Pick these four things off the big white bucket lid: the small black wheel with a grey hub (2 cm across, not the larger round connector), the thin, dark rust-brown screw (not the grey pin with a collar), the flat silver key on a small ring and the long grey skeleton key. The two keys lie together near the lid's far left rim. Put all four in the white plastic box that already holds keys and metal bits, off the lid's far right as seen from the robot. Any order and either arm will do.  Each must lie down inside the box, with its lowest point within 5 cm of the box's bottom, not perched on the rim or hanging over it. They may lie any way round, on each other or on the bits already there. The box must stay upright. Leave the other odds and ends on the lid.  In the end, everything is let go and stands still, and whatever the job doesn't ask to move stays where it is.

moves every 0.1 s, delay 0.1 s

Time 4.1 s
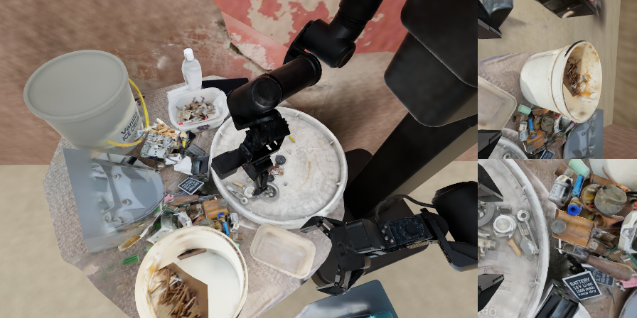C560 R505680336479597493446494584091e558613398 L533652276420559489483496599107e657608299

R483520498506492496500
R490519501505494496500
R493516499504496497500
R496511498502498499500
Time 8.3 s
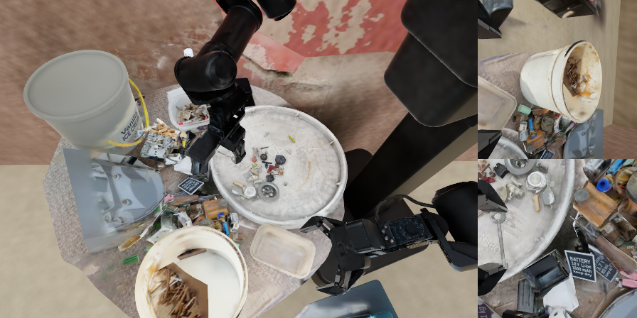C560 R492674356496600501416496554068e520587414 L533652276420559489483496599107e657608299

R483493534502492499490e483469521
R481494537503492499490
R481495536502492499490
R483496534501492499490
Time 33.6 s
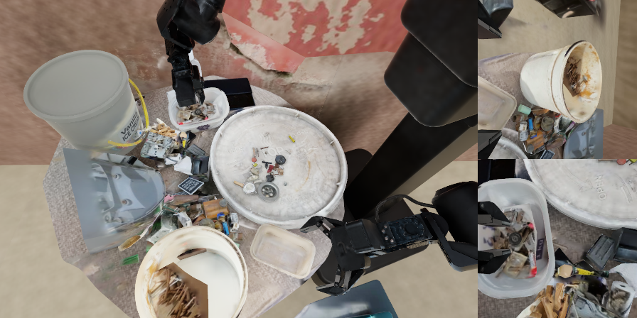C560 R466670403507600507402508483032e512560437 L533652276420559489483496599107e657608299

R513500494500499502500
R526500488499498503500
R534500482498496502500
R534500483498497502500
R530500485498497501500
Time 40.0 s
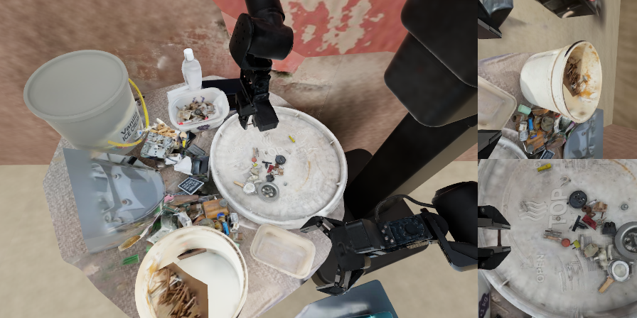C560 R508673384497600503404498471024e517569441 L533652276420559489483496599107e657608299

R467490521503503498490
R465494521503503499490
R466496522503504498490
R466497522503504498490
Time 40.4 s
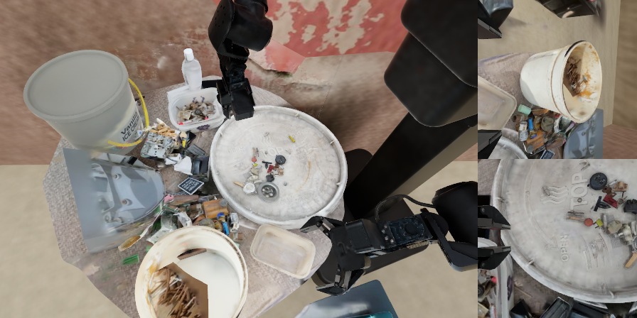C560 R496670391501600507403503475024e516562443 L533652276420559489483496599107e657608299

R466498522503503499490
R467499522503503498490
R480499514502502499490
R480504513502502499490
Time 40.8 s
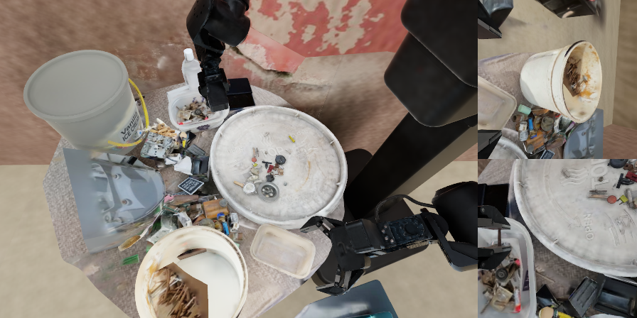C560 R485669399505599510403507479024e515560443 L533652276420559489483496599107e657608299

R477510515503502498490
R473511519504503498490
R484522513503502498490
R491532509e502524486
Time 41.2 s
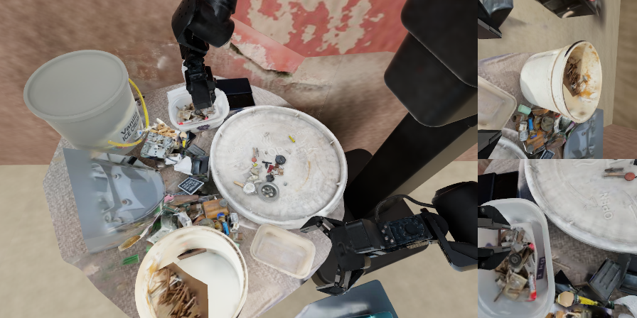C560 R474672405508599513402510483024e514561440 L533652276420559489483496599107e657608299

R499524505e503520492
R504519502
R501519500
R501513499500500500514
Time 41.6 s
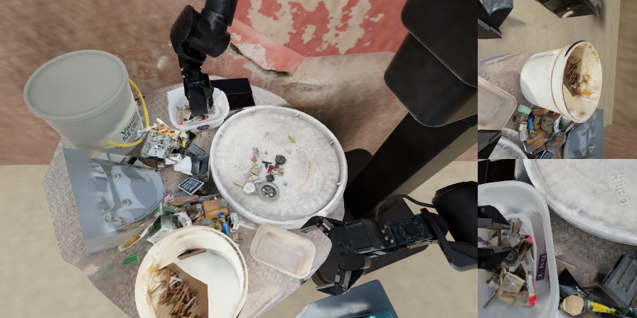C560 R472681407508599514402510483024e514567436 L533652276420559489483496599107e657608299

R502505499500501499513
R502502499500500499510
R502502500
R502502500
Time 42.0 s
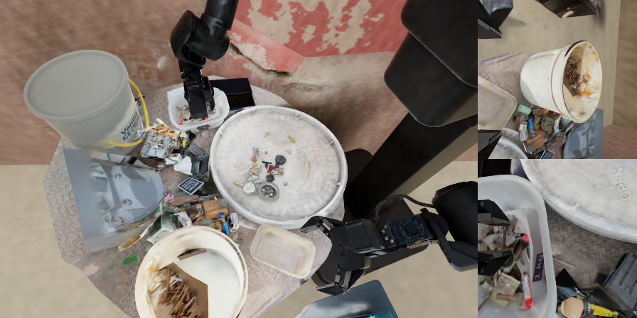C560 R472683407509599514402511484035e514569435 L533652276420559489483496599107e657608299

R502501500
R502501500
R501493499
R500484498
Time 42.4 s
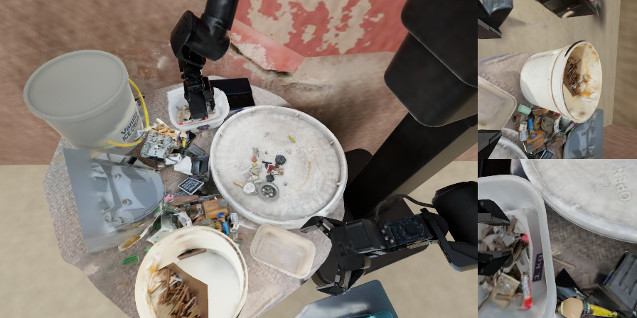C560 R473683407509599514402511484035e514568435 L533652276420559489483496599107e657608299

R497468495
R495457494
R495470495
R496489498
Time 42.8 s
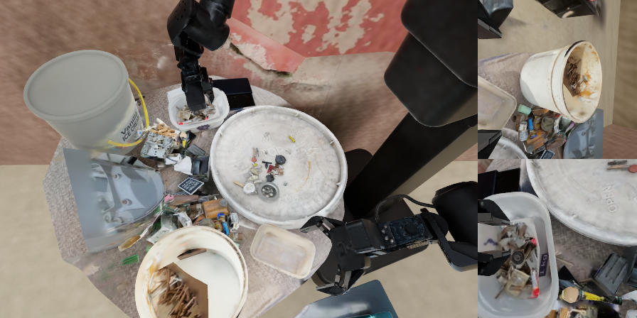C560 R472671405509599514402511484035e514563438 L533652276420559489483496599107e657608299

hold
hold
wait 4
R504489496500500500514
R507478492500500500514
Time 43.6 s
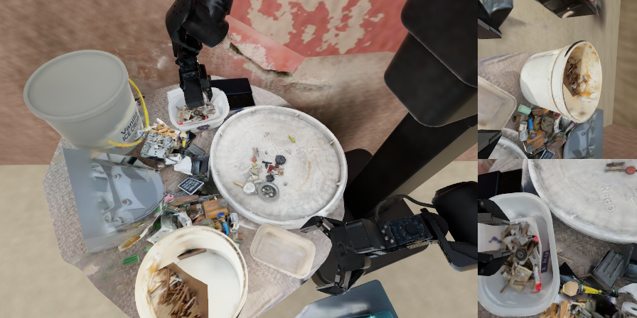C560 R472669405509599514402511484037e513561439 L533652276420559489483496599107e657608299

R507468489500500501527
R507466488499500501519
R507468488499500500525
R506470489499500500516
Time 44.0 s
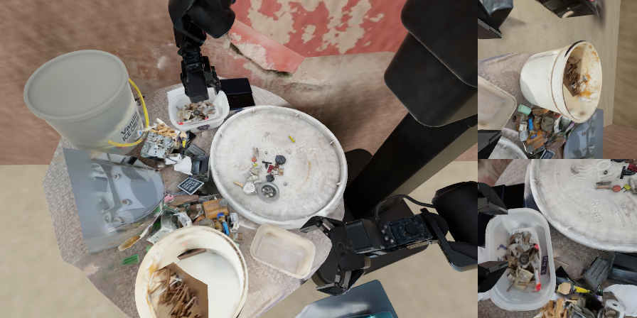C560 R475660402509599515402511484064e513556442 L533652276420559489483496599107e657608299

R502481492499500501510
R499492496
hold
hold
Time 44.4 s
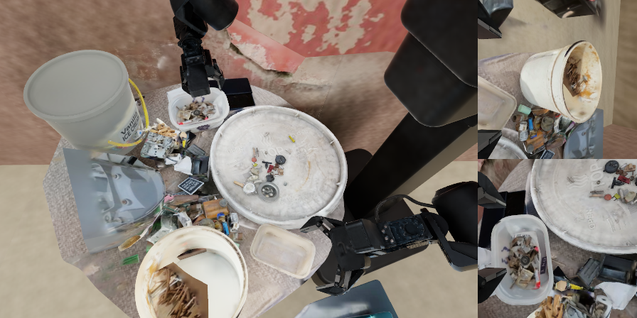C560 R477653399509599514402511483079e513553443 L533652276420559489483496599107e657608299

hold
hold
hold
hold
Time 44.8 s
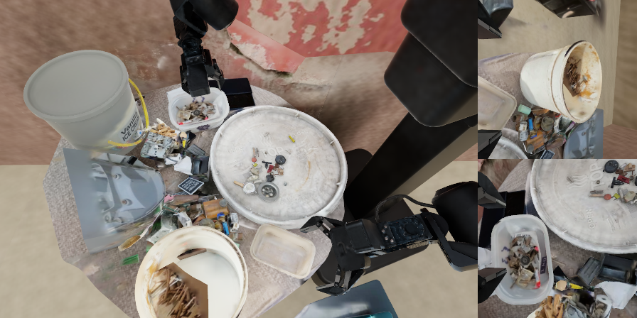C560 R477652399509599514402511484079e513553443 L533652276420559489483496599107e657608299

hold
hold
hold
hold
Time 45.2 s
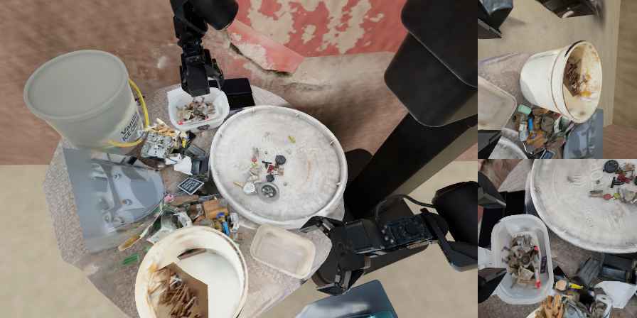C560 R477652399508599514402511484079e513553443 L533652276420559489483496599107e657608299

hold
hold
hold
hold
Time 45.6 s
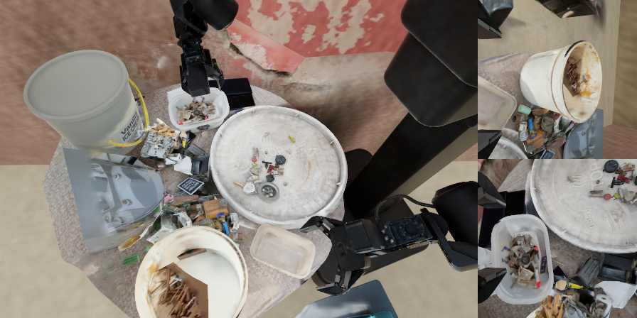C560 R477652399508599514402511484079e513553443 L533652276420559489483496599107e657608299

done
